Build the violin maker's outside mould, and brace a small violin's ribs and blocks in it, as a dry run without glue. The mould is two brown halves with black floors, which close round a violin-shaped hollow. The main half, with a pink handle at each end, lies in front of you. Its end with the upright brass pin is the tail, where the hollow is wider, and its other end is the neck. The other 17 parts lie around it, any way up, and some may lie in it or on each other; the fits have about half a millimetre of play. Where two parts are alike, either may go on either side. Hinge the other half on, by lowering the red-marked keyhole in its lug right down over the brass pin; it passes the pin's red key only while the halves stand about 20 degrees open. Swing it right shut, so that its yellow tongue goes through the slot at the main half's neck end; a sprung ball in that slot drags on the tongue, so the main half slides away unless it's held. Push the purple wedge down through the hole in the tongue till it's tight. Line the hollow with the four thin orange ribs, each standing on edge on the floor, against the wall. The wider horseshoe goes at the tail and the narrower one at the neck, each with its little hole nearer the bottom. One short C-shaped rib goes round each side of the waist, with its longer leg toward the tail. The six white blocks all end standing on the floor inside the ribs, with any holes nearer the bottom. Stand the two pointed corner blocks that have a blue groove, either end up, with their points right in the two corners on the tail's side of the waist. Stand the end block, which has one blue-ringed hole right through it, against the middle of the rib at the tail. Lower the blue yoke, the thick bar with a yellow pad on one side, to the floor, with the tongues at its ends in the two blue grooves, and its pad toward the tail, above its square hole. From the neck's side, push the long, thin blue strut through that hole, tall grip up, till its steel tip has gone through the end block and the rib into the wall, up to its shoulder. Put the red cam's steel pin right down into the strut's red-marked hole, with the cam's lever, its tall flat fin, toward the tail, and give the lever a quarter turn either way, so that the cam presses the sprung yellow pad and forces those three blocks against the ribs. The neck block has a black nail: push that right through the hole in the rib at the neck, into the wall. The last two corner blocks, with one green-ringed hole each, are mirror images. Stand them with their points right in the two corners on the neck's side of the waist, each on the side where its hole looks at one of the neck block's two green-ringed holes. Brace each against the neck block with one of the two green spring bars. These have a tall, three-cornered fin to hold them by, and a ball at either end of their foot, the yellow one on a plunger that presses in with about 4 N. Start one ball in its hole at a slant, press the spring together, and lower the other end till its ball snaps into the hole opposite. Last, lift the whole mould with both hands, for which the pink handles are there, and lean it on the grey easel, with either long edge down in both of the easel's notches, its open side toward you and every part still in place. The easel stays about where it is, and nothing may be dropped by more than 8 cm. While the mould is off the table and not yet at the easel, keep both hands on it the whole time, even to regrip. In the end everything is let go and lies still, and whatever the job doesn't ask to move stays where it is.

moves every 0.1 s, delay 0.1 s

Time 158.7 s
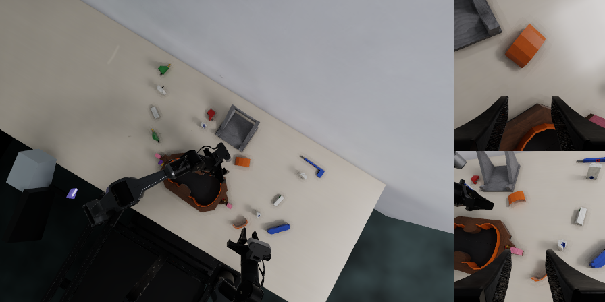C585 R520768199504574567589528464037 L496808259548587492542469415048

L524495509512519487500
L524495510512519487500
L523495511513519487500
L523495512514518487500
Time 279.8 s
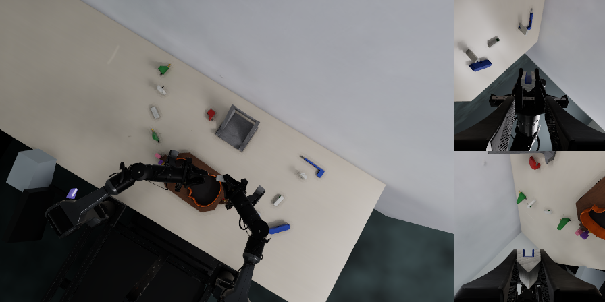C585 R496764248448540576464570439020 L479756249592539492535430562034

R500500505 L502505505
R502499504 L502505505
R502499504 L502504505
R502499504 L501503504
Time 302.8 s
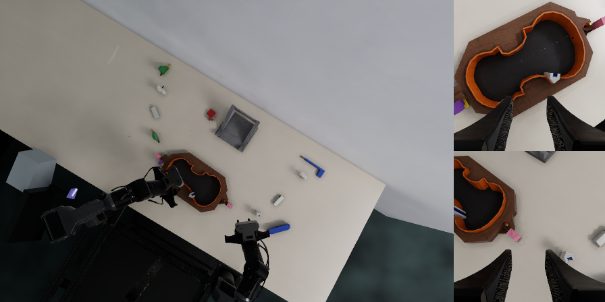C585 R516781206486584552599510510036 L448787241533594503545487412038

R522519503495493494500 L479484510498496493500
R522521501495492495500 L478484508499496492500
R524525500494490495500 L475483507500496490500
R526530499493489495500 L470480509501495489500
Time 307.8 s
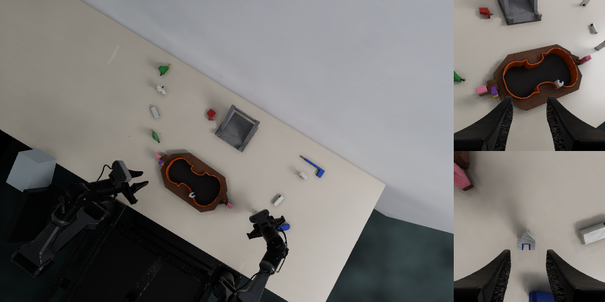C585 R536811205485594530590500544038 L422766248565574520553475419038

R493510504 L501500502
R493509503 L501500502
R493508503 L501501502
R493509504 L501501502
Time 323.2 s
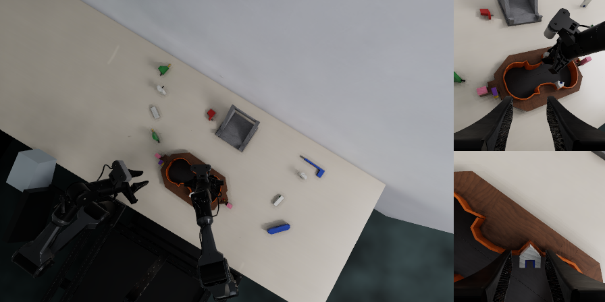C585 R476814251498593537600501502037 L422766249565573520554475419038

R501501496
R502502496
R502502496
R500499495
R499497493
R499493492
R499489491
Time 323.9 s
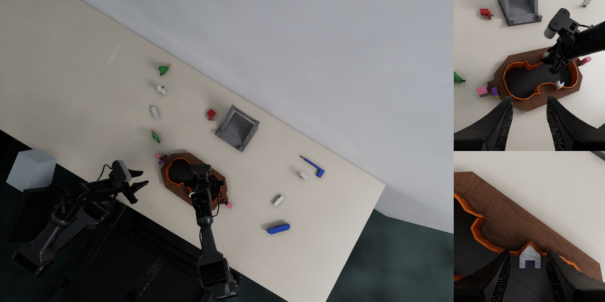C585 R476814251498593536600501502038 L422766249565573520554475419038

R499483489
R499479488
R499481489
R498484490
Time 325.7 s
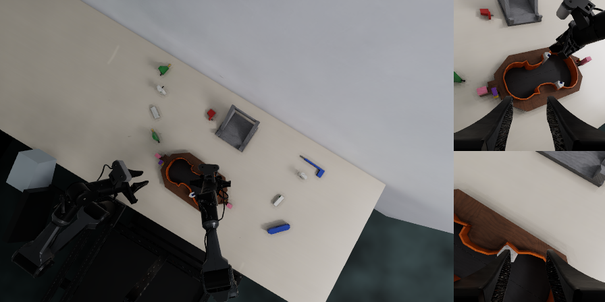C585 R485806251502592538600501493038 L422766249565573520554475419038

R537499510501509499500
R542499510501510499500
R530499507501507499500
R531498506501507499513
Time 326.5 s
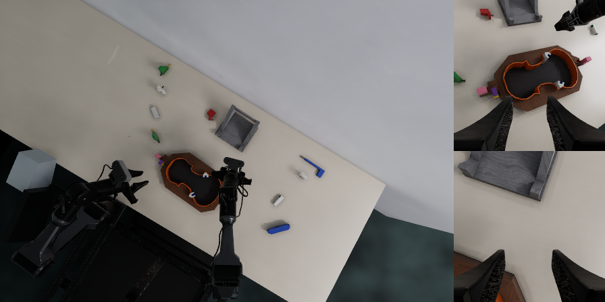C585 R508805257510591540596501474050 L422766249565573520554475419038

R535500502501508499500
R542499504501509499500
R532499502501507499500
R532499501501507499500
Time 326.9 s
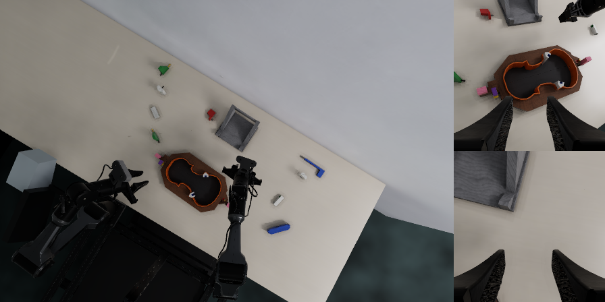C585 R519805258514590540594501465050 L422766249565573520554475419038

R535499499501507499500
R542499499501509499500
R532499499501507499500
R532500498501507499500
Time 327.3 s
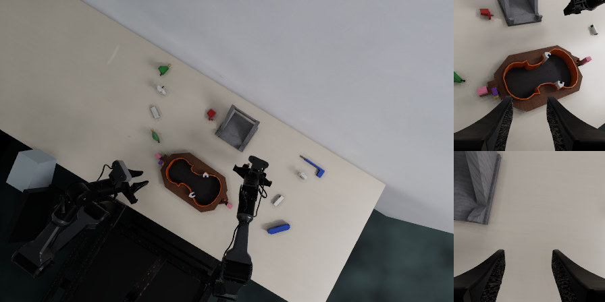C585 R531805258518590540590502457050 L422766249565573520554475419038

R535500497501507499500
R542500496501509498500
R532499496500506499500
R532499495501507499500
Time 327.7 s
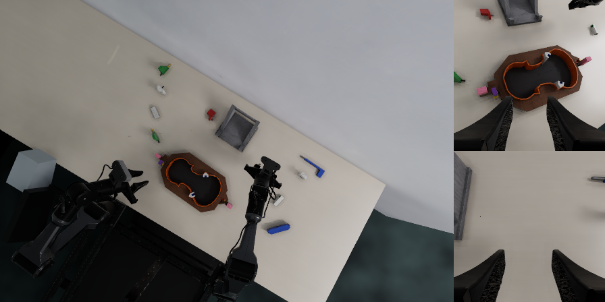C585 R542806257522589540586502449050 L422766249565573520554475419038

R534500493501507499500
R541500491501509499500
R530500494500506499500
R531500492500506498500
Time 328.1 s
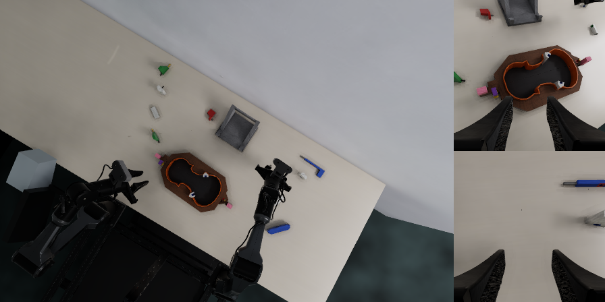C585 R553806255526588539581502442050 L422766249565573520554475419038

R533500491500507498500
R540501488501509498500
R531500491501507499500
R528501490501506499500
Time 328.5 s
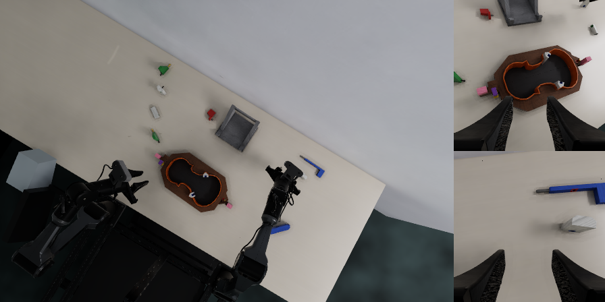C585 R564806252530588538576501435050 L422766249565573520554475419038

R525500491500505499500
R525500491500505499500
R523500492500505499500
R518500493500503499500
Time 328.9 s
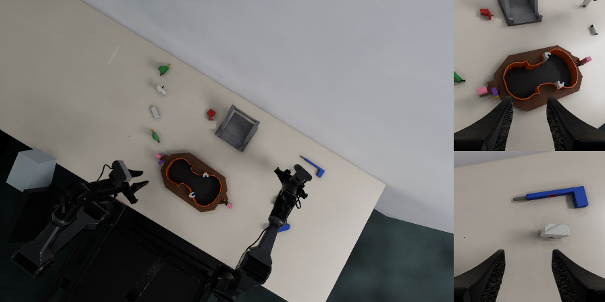C585 R572807249533587536572502431050 L422766249565573520554475419038

R514501494500503499500
R512501495
R511500496
R510500497500502499500
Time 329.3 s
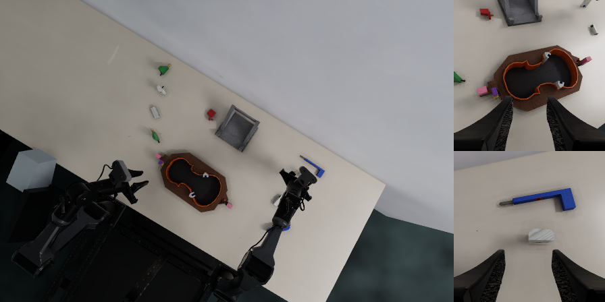C585 R577808247535587536570502428050 L422766249565573520554475419038

R509500497
R509500497
R508500497500501499500
R506499498
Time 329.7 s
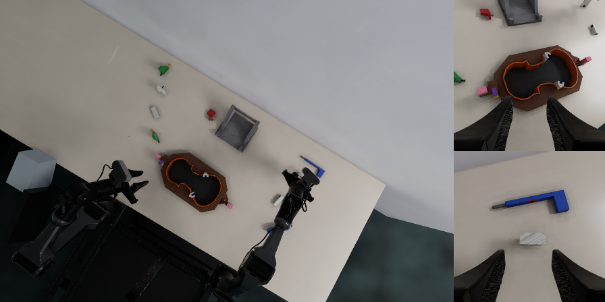C585 R580808246535587535568502427050 L422766249565573520554475419038

R502499499
hold
hold
R503505502
R505509503
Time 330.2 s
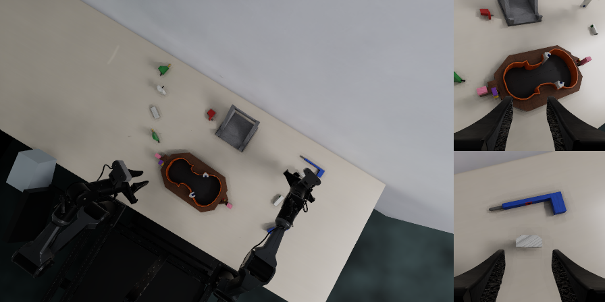C585 R580808246536586536568502427050 L422766249565573520554475419038

R506510504
R506509503
R505507503
R505506503
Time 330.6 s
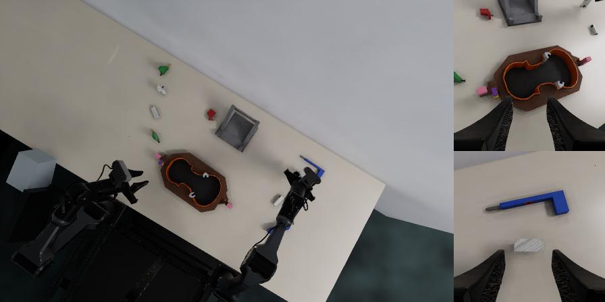C585 R582812247536587535568502426050 L422766249565573520554475419038

R504504503
R504505503
R505505503
R504503502
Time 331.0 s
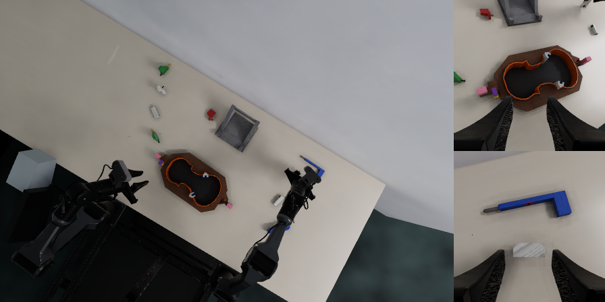C585 R583814248536587535568502426050 L422766249565573520554475419038

R503501501
hold
R501498500
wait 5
R501499500500500500460
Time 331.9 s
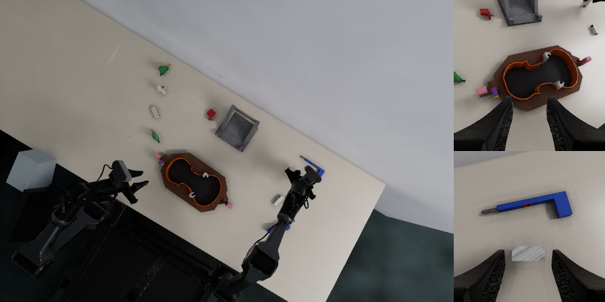C585 R583815249536586535568502426050 L422766249565573520554475419038

R501499500500500500460
R500499500500500500464
R500500500499500500469
R500500499499500500469
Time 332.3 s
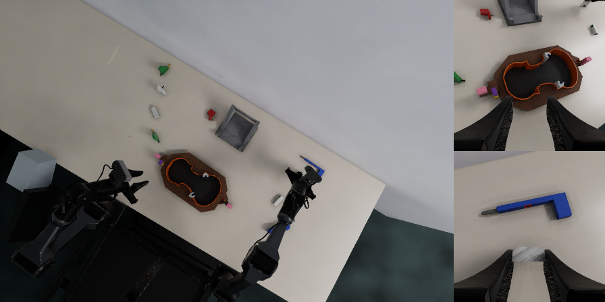C585 R584815249536586535568502426032 L422766249565573520554475419038

R500500499499500500469
R499501499
R498502499
R498502499
R498502499
R498502499
R498502499
R498502499
R498502499
R498502499
R498502499
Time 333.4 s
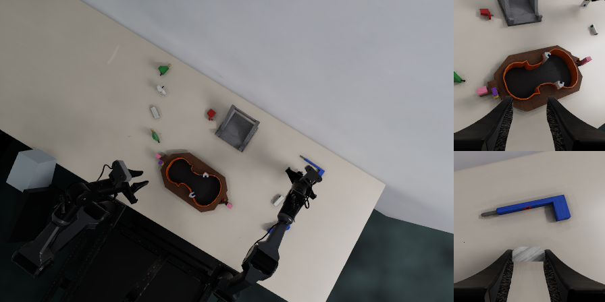C585 R584814249537586535568501427033 L422766249565573520554475419038

hold
hold
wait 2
R492494501499497500490
R486489502498494500490
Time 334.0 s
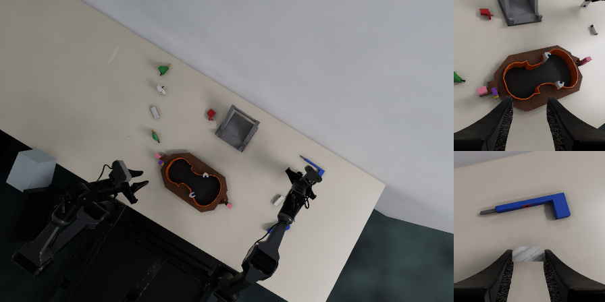C585 R584815248536587534568501427033 L422766249565573520554475419038

R473485502496487501490
R461482504495482501490
R466486504496485502490
R463490502496484502490
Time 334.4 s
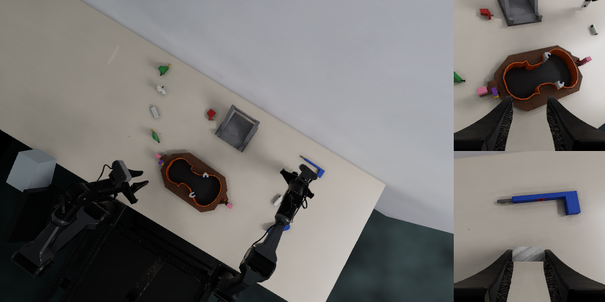C585 R577811249532588534577497436033 L422766249565573520554475419038

R460492500496482502490
R467493499497485502490
R464492500497484502490
R460491500497482502490
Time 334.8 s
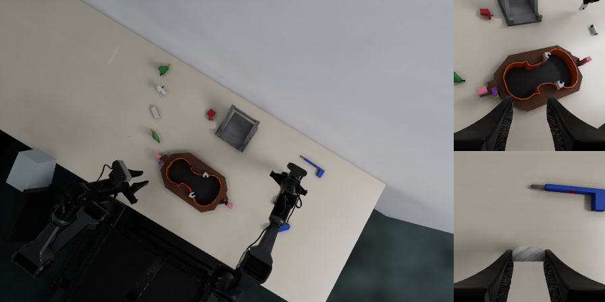C585 R566809250524590535587496451033 L422766249565573520554475419038

R467493499498485502490
R463493498498483502490
R460493497498482503490
R467494496498485502490
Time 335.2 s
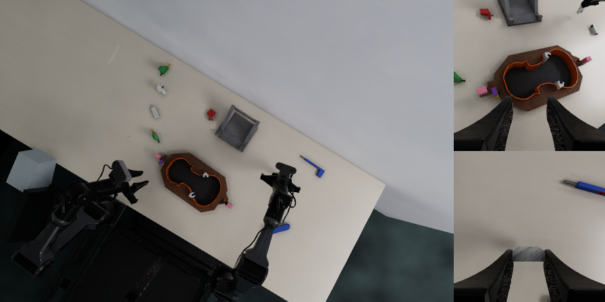C585 R556807250516592536594496467033 L422766249565573520554475419038

R463494496499483502490
R459493495499481502490
R467494495499485502490
R464494495499483503490
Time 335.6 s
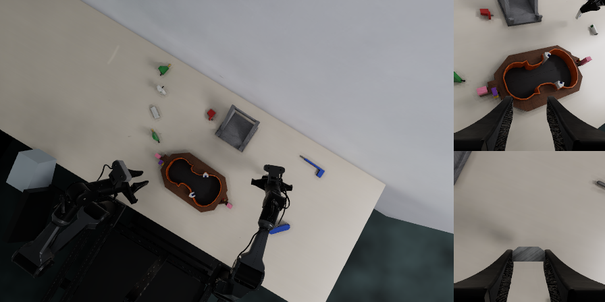C585 R545806249508593536599497486033 L422766249565573520554475419038

R460494493500481503490
R467495493500485502490
R464495492500483502490
R460494491500481503490
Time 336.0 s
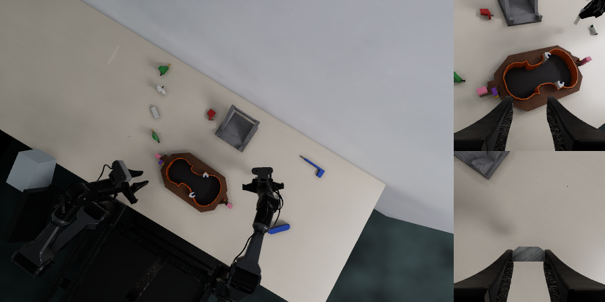C585 R535804247500593536600499504033 L422766249565573520554475419038

R468495492501484502490
R465495491501483503490
R461495489501482503490
R468495491501485503490
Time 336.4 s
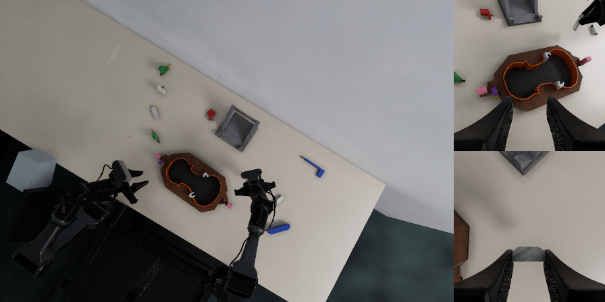C585 R525803245491593535597501523033 L422766249565573520554475419038

R465495489502483503490
R461495487502481503490
R469496489502485503490
R466496487502483503490
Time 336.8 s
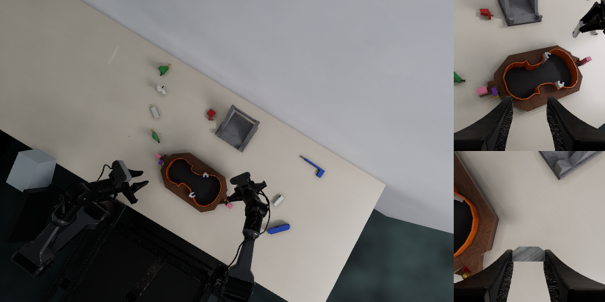C585 R514802242483593533591502541033 L422766249565573520554475419038

R462495485503481503490
R470496487503485503490
R466496485503484503490
R464497484503483504490
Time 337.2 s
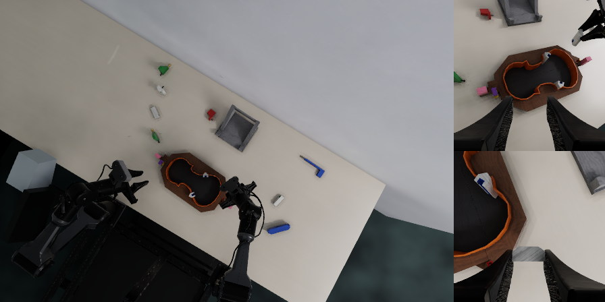C585 R504801238475591532582503557033 L422766249565573520554475419038

R471497486503486503490
R472498487503486504490
R474498487503487504490
R474498486503487503490
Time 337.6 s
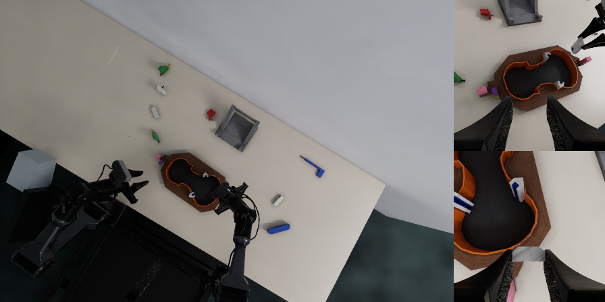C585 R496801235468590530572502569033 L422766249565573520554475419038

R477498487503489503490
R480500489503491503490
R484501491502493503490
R487502493502494502490
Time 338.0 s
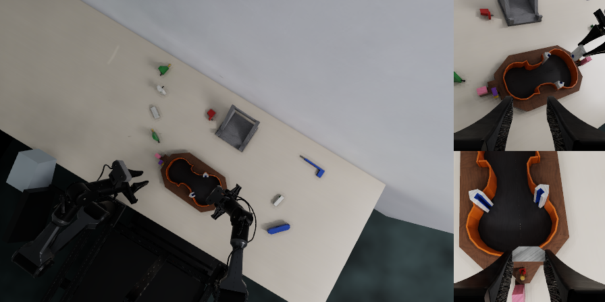C585 R490801231463588528563501577033 L422766249565573520554475419038

R488502494502495502490
R489502494502496502490
R489501494502496502490
R491500496502497502490
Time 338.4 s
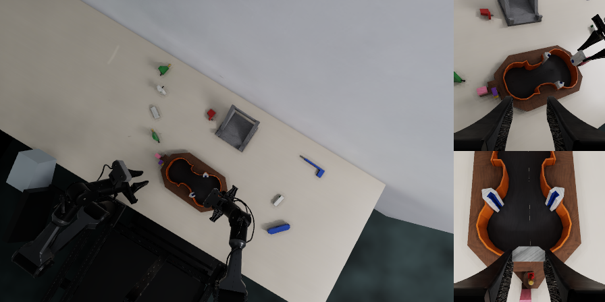C585 R487803229460588526558502581033 L422766249565573520554475419038

R493499498502499502490
R495499499
R496498500
R497498499
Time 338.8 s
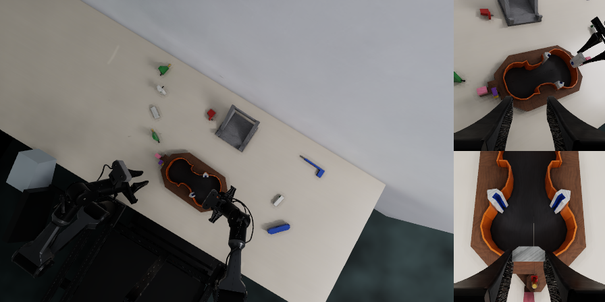C585 R486803228459587526556501583033 L422766249565573520554475419038

R497498499
R497498499
R497498500
R497498500
R498498500
R498499500
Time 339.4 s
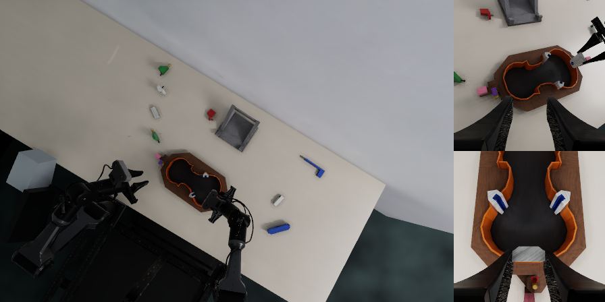C585 R486803228459587527557501582033 L422766249565573520554475419038

R498499500
R498502500
R498505499
R499507500
R499507500
R499508500
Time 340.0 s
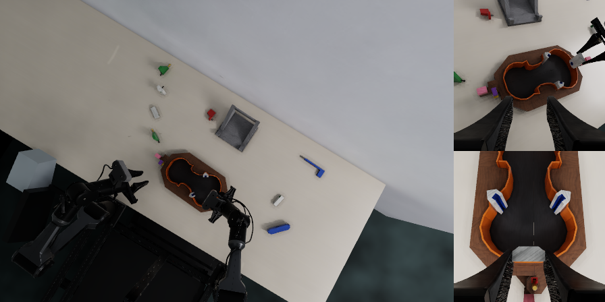C585 R486804228459587528556500583033 L422766249565573520554475419038

R498511499
R498512499
R498510499
R499510499
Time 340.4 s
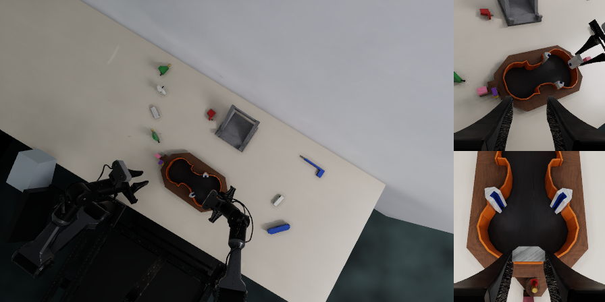C585 R486806228459587528556500583033 L422766249565573520554475419038

R500510499
R501512499
R500510499
R500510499
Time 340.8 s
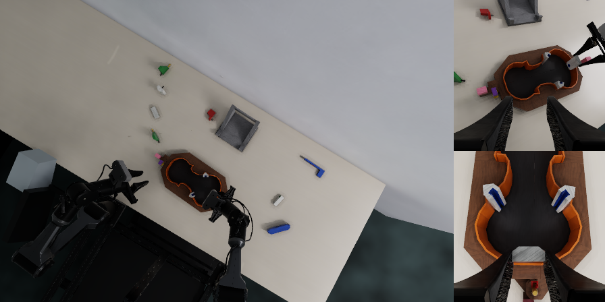C585 R485808228459587528556500583033 L422766249565573520554475419038

R501510498
R501510498
R502511498
R504511498
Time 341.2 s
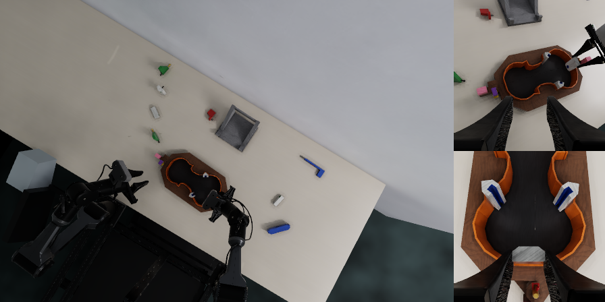C585 R485810228459587528556500583033 L422766249565573520554475419038

R504510498
R504509497
R503507497
R503506498
